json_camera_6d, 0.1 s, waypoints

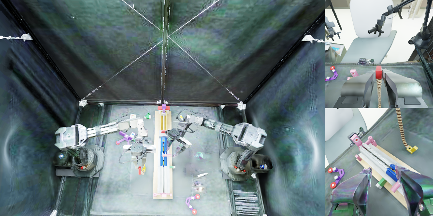R 53 241 1011, -48 87 11, -72 -46 52, 36. L -106 282 853, -3 100 7, -100 -3 -1, 9. Camera 1216, 2 -45 -89
{"right": {"position": [0.053, 0.241, 1.011], "rotation": [-0.500, -0.172, -0.849, -0.720, -0.462, 0.518], "gripper": 0.036}, "left": {"position": [-0.106, 0.282, 0.853], "rotation": [0.012, 0.073, -0.997, -0.999, -0.031, -0.014], "gripper": 0.009}}

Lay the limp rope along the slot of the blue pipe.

{"right": {"position": [0.041, 0.252, 1.004], "rotation": [-0.440, -0.211, -0.873, -0.782, -0.388, 0.488], "gripper": 0.036}, "left": {"position": [-0.100, 0.263, 0.825], "rotation": [0.013, -0.024, -1.000, -1.000, -0.017, -0.013], "gripper": 0.000}}
